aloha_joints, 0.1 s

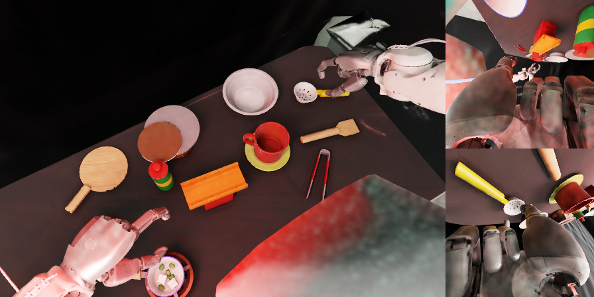R joints 78 -71 -7 72 -84 -3 7, 498 -436 83, 16 32 -94, -94 34 -4, 43, tips -48 -71 200, -43 -121 199, -23 -78 100, -3 -80 92, 15 -86 82. L joints 57 -79 18 114 -102 -11 29, 336 138 208, -6 -64 -77, 78 -51 36, 49, tips -48 73 197, -47 133 198, -19 78 98, 0 79 92, 19 85 82. Camera 203 79 817, 34 -20 -92, -51 -86 0
[0.988, -1.384, 0.322, 1.983, -1.772, -0.185, 0.508, 0.51, -0.048, 0.073, 0.197, -0.047, 0.133, 0.198, -0.019, 0.078, 0.098, 0.000, 0.079, 0.092, 0.019, 0.085, 0.082, 1.359, -1.246, -0.126, 1.259, -1.464, -0.053, 0.117, 0.46, -0.048, -0.071, 0.200, -0.043, -0.121, 0.199, -0.023, -0.078, 0.100, -0.003, -0.080, 0.092, 0.015, -0.086, 0.082]

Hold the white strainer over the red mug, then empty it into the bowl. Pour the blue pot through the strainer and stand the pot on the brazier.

[0.989, -1.459, 0.310, 1.943, -1.830, -0.108, 0.559, 0.50, -0.048, 0.073, 0.197, -0.047, 0.133, 0.198, -0.019, 0.078, 0.098, 0.001, 0.079, 0.092, 0.019, 0.085, 0.082, 1.282, -1.201, -0.120, 1.099, -1.327, -0.105, 0.230, 0.48, -0.048, -0.071, 0.200, -0.043, -0.120, 0.199, -0.023, -0.078, 0.100, -0.003, -0.080, 0.092, 0.015, -0.086, 0.082]
